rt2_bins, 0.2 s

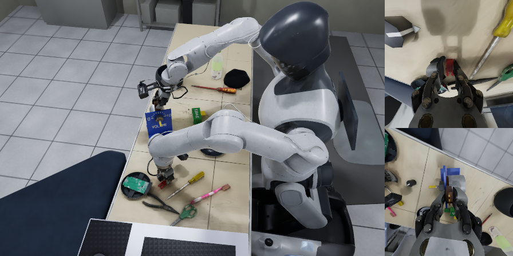R 582 -64 189, 38 11 -92, 38 -93 5, 15. L 491 216 14, 0 -2 -100, -79 62 -1, 17. Camera 291 835 1122, 9 -64 -76, -99 -15 1

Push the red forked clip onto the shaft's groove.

0 128 128 128 128 128 128 255 128 128 128 128 128 128 255
